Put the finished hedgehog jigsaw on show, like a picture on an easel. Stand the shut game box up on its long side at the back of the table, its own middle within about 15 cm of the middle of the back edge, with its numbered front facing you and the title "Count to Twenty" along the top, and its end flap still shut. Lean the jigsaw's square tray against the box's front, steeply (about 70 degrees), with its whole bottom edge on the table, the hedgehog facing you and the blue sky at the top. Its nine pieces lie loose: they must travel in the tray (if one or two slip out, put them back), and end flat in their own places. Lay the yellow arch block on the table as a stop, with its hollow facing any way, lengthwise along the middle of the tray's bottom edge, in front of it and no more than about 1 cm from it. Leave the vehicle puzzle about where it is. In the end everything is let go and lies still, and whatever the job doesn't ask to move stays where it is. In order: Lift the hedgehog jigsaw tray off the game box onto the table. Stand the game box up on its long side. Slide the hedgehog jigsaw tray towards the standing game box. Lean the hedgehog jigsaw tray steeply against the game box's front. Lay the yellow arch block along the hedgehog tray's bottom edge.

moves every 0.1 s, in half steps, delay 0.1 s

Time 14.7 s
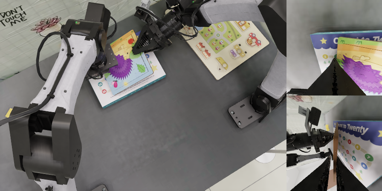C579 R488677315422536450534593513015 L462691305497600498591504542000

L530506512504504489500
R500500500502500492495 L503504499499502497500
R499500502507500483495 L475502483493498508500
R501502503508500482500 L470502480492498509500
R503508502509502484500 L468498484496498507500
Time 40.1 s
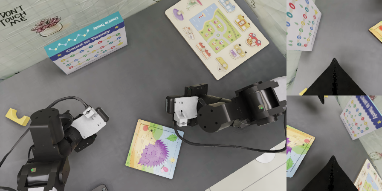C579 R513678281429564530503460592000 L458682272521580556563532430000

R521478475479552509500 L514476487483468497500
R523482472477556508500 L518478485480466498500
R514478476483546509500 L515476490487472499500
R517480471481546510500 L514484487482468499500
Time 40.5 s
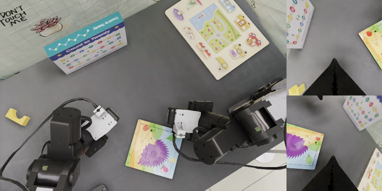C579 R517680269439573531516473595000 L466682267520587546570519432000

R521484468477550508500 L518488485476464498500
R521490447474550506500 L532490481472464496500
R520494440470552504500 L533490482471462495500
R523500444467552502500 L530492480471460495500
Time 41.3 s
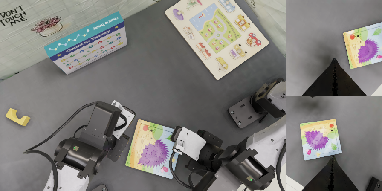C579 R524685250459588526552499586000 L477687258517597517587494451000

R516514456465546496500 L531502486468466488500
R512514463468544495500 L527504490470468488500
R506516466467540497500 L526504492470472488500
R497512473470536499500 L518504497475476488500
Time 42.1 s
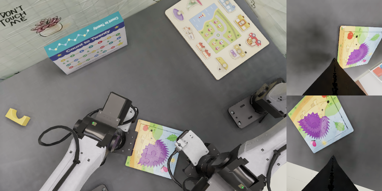C579 R528692239475597507575515564000 L483695253524597492594474477000

R490524510497514505500 L500506512498492496500
R490520513500512507500 L501502514501494498500
R489518512502510508500 L499504518504496498500
R486514513504510509500 L499506518505496499500
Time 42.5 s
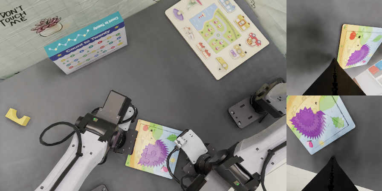C579 R528696239477597505577515561000 L483697252525596488594473480000

R486514513504508509500 L497508517505496499500
R488514516505508507500 L496510514505496499500
R492514518506508506500 L495512513
R494514519506508506500 L493510512
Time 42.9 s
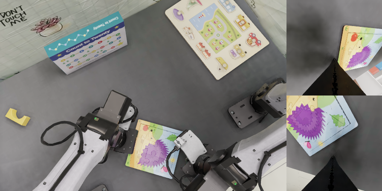C579 R528698239477597505578515561000 L484698252525596489594473481000

R494514519506508506500 L493508512504498500500
R494508519508508507500 L495502513
R490504517507508508500 L494502510
R490500517507508508500 L492502509
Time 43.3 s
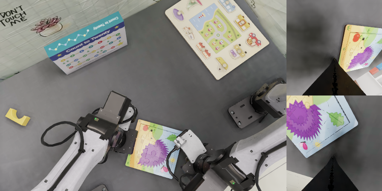C579 R529699239478597505578514561000 L483699252525596488594473481000

R490500517507508508500 L492502509
R490500517507508508500 L492502509
R490500517507508508500 L492502509
R490500517507508508500 L492502509
R492500518508508507500 L492502509
R492500518508508507500 L493502508
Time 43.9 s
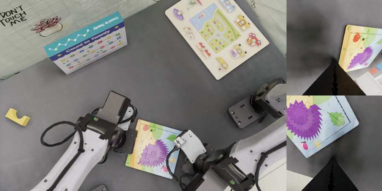C579 R529699239478597505578515561000 L483699252526596489594472482000

R492500518508506507500 L493502508
R492500518508506507500 L495502504
R492500518508506507500 L497502505
R492500518508506507500 L497502505
R492500518508504507500 L497502505
R492500518508504507500 L497502505
R492500518508504507500 L497502505
R492500518508504507500 L497502505
R492500518508504507500 L497502505
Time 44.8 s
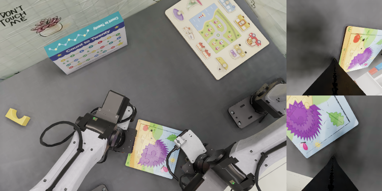C579 R529699239478597505578515560000 L483699253526596489594472482000

R493500517506504506500 L497502505
R494500515506504506500 L497502505
R496500514505504503500 L497502505
R497500512505504503500 L497502505
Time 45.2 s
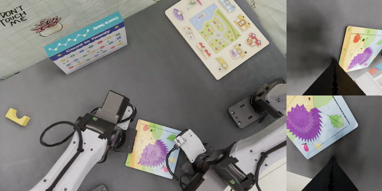C579 R528699240476597506579516560000 L483699253526596489594472482000

R497500512 L497502505
R498500511 L497502505
R490500513 L501500503
R483498513 L506500501
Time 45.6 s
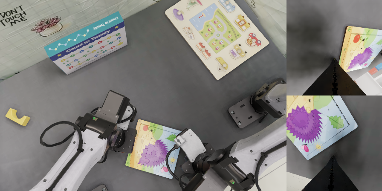C579 R528699240476597506579516559000 L483699253526596489594472482000

R470498515504502505500 L512498500
R463494513504500505500 L517496498503500499500
R455492511503498506500 L524494498
R450488506504496509500 L533490496500500496500
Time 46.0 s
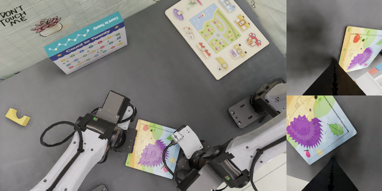C579 R524699243475596508581517556000 L484699253526596490594472482000

R451488502503496511500 L534492492500500493500
R452486495504496514500 L533490491497500489500
R450482499502496517500 L534486492498498487500
R448478502501494522500 L537482491497498485500
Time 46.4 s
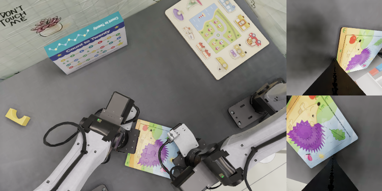C579 R523699244475596509581516557000 L485699253526596490594473482000

R448474510499490522500 L536480493500494484500
R450470515498488524500 L535476495501490482500
R448468526497484526500 L533474496504486481500
R449464533496480528500 L534474497506482481500
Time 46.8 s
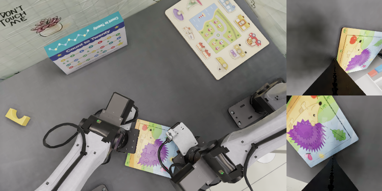C579 R522699245475597506578516561000 L485699253526596492595473485000

R446464538494474527500 L533474498507476479500
R459468539494464522500 L530476504511472481500
R462472534492456518500 L524478507513468482500
R460476525488450516500 L522480510513468485500
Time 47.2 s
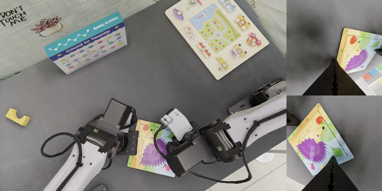C579 R517697256467594503571523566000 L486699252531595499595469497000

R456480521488446514500 L520482514514466487500
R453482517486444513500 L518482517515466490500
R452482516486442513500 L512484519517464491500
R450486515487442511500 L510484519516464493500
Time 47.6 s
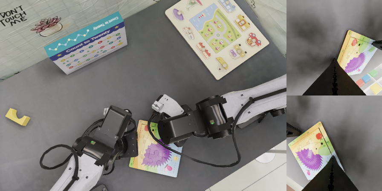C579 R512697265466594494559526576000 L487699252533594508594466510000

R449492512487442506500 L507486520516462496500
R442492508487440506500 L504486521515462497500
R433484505486442508500 L499484518515460497500
R439490506486442504500 L496484516514458499500
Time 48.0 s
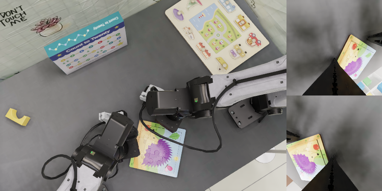C579 R506699271470594484544528585000 L487699253532593518591464523000

R442496504487444499500 L492488514513458501500
R445500503487446495500 L492490514512458503500
R452500500488446493500 L488494514511456504500
R457504498488448489500 L485494510510456506500
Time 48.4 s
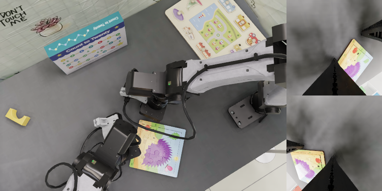C579 R496699275473593476529531591000 L486699253527593526587465535000

R454504496487444486500 L480496507508454507500
R441506498488438481500 L474496501507454508500
R458506492489446482500 L470496496506454510500
R473510482491448479500 L466498492502454513500
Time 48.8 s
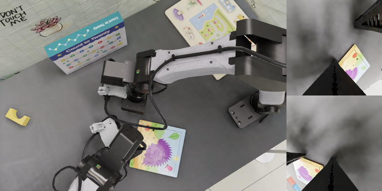C579 R485699278482594471512532594000 L485699254520592533579465550000

R466510478493452480500 L461500487499454513500
R461514475493452480500 L460504486496454514500
R464518470495456481500 L460506482496458516500
R471518470495460481500 L459506479493462517500
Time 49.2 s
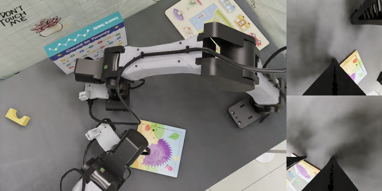C579 R473699278495594467494533594000 L483699254511592538567465565000

R490518469497466482500 L458506476492468518500
R496516467497468485500 L455506474489472519500
R499516469497472485500 L457506471489476519500
R495516469498474487500 L458506469488480521500
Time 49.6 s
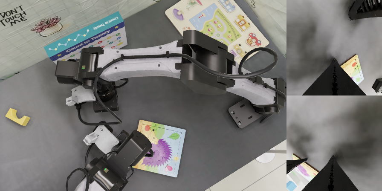C579 R469699277502594467486533593000 L482699254506592539559465572000

R499518469499478490500 L461506468487484518500
R503518471499480490500 L462508469486488520500
R501518470499482490500 L461508468486488520500
R496518470499482490500 L461508468486488520500
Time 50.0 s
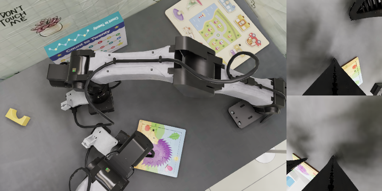C579 R466699276507594468480533592000 L481699254502592539555466577000

R499518469498482492500 L460508465486490520500
R503516471496482491500 L460506465486490520500
R508516474496486491500 L462506466486492520500
R511518476496488491500 L464506466485494519500
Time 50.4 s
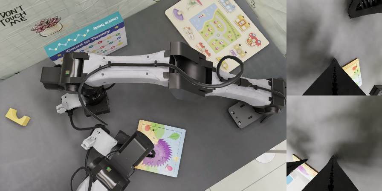C579 R464699275509594469477533592000 L480699254500592539552467579000

R514518476498490492500 L466506467486496517500
R514518476497490494500 L468506468486498517500
R500500500500500500500 L500500500500500500500
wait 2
R501500494 L499500495
R500500493 L499500495
R500500493 L499500495
R500500493 L499500495
R500500493 L497500494
R500500493 L497500494
R501500494 L496500495
R500500496 L496500495
L497500494
L499500495
L497500494
L496500495
L496500495
R503498499499502502500 L498496496500502500500
R503496502500504504500 L499494495501506498500
R509490505498510511500 L496488495505510496500
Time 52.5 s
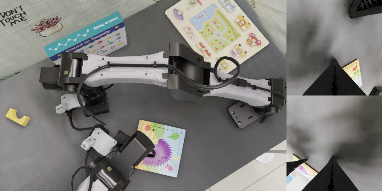C579 R464699275508595469477533592000 L480699254500592539551467579000

R512484507498516515500 L494482499509516492500
R522472510494524522500 L488472505514524487500
R516458516493532533500 L488460516521530484500
R517442519490538541500 L484450528525538480500
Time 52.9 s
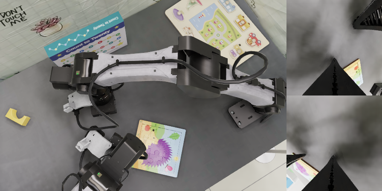C579 R471699276503595468483532593000 L475697253505590542554462575000

R508424518488542549500 L483446534527544481500
R503406511485546554500 L480442539528550484500
R501390505483546557500 L484440539530558485500
R509384496482546556500 L490436545530562487500
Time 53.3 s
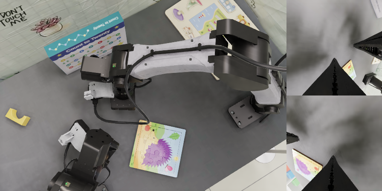C579 R480695279487594469497531595000 L468692258516586549557451566000

R517384487480546555500 L496428551532566488500
R521390475479544548500 L513418558534566489500
R521394468480542544500 L519408567535564490500
R513406466480536539500 L525420556532556493500
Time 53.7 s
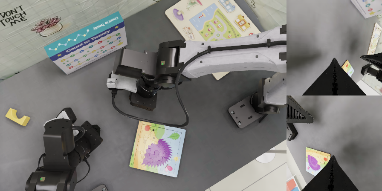C579 R490682278462588471515537591000 L463686265532580550568443547000

R515414453483534534500 L531426550530550496500
R522422446483534529500 L534430545524546498500
R527422444484534528500 L536430546522542499500
R527428442483536525500 L544434544518540501500
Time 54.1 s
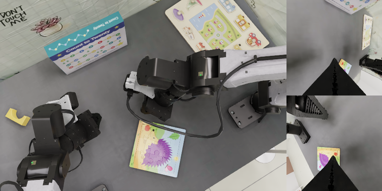C579 R497674269451582471524545586000 L465679273542576549575440529000

R523434440485540522500 L554442535514538504500
R523442435485540519500 L563448531511538504500
R513452457488534516500 L550458522510530503500
R510462459488536514500 L553464516507526504500
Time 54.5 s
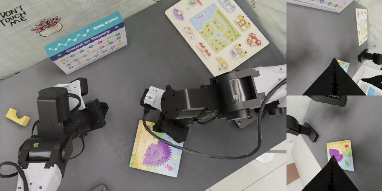C579 R503669258445579473532549581000 L471675277547576545580442516000

R509472452487540511500 L562470513503526506500
R517476431486540508500 L574472515501528510500
R510476450487534511500 L555474517504520509500
R503488458487538506500 L551484511500518512500
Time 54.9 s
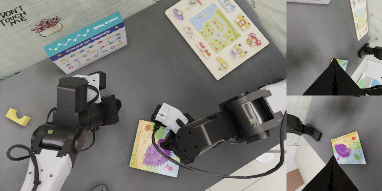C579 R509668246442579478542551575000 L482674279550579536583445505000

R496500454488540500500 L555494504494518515500
R498512435488538497500 L571500501490522517500
R492494449489530503500 L552494502493514512500
R485496457487534502500 L544502495490512513500
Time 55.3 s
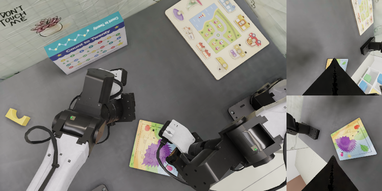C579 R511674238446583486555548568000 L491677279547584526588452498000

R482506455489536498500 L545512489484512516500
R485516450491532495500 L553516489483514518500
R488532452494530487500 L549526482476514518500
R486538460494532483500 L541532477472512521500
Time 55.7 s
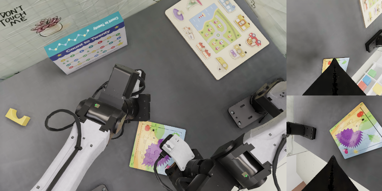C579 R511681231450586492567544559000 L499683277541590514591459494000

R486524469495526488500 L527522481477508517500
R491528476497524485500 L520522477474508517500
R496530479498522480500 L514522476468508519500
R493530480500520477500 L513522482467508518500
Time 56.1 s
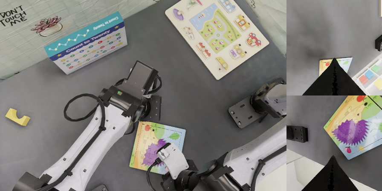C579 R509688227457590498577538551000 L502689275534594502594466494000

R499530486501516475500 L510520478467508518500
R505516491500514479500 L502510476470506515500
R506508497499512481500 L501500478474506513500
R507510500498508487500 L500502479482506508500
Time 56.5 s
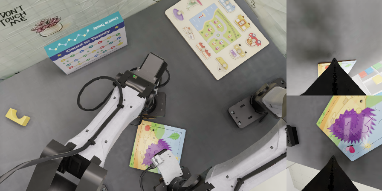C579 R508694225467594504584527546000 L504695275526596486596474497000

R504516500496506491500 L499508481487506506500
R503518502497504494500 L499510481491506504500
R501520503498504496500 L502512485494506503500
R499514502 L504506486496506502500
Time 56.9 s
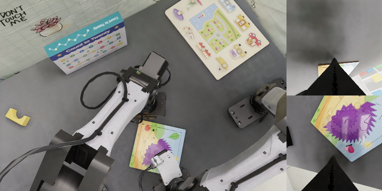C579 R509696225471595505586524546000 L503698274524596483597476498000

R501514503497504498500 L503508488496506502500
R502516504495504497500 L501510487497506501500
R504516505 L501510487497506501500
R508518507496502495500 L500510488496506502500
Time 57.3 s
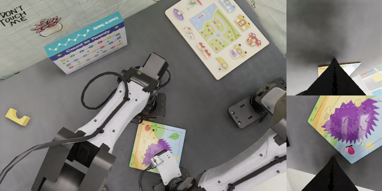C579 R509698225471596505586523545000 L503699273523596482597476498000

R510516506499502495500 L500512488498506503500
R509514505499502495500 L500512488498504503500
R506510506 L499512490498504503500
R506510506 L500512488496504502500
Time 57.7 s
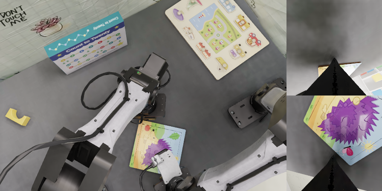C579 R510699225472596506586522545000 L503699273523596482597476497000

R507510504 L498512487496504502500
R507510504 L498512487496504502500
R506510506 L500512488498504503500
R506510506 L498512487496504502500
R507510504 L498512487496504502500
R507510504 L498512487496504502500
R519514523500502493500 L487514474496504507500
R530518540500502488500 L475516460494504510500
R546520556496504486500 L459516456492500514500
R561522570494506483500 L443514451489498519500
R568522574491504479500 L437514457489494519500
R500500500500500500500 L500500500500500500500
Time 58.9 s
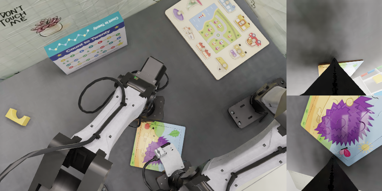C579 R511699228471596502587525542000 L501699272524596484597476497000

R500500500 L500500500
R492500493507500500500
hold
R504502505
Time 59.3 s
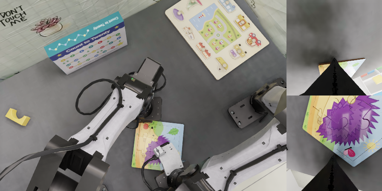C579 R510699228471596500587526541000 L500699271523596485597476498000

R504502505
R513504514506500497500 L498504496497502501500
R519506523508498493500 L491506495496504502500
R526510531511498493500 L488508493495504504500
R534512538513498489500 L487510490494504506500
R539512545511498488500 L483510486492504507500
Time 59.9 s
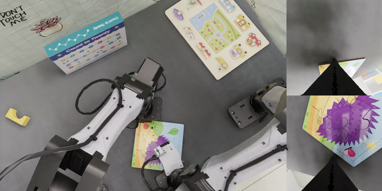C579 R510699228471596500587526541000 L500699271523596485597476496000

R545514551512498486500 L476510482491502508500
R550514554511498485500 L471510479491500508500
R550516557509498484500 L464510475490498510500
R552516558504500484500 L457510475489494512500
